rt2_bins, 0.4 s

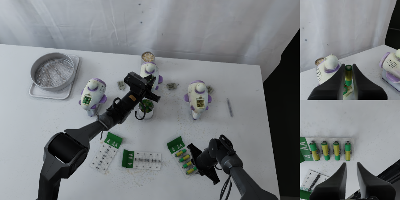R 215 -206 70, -12 16 -98, -79 -62 0, 21. L 536 3 187, 85 -49 -18, -50 -87 1, 12. Camera 14 -20 1003, 46 2 -89, 9 -100 2

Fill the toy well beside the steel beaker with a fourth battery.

0 128 127 111 127 130 127 199 128 128 128 128 128 128 255
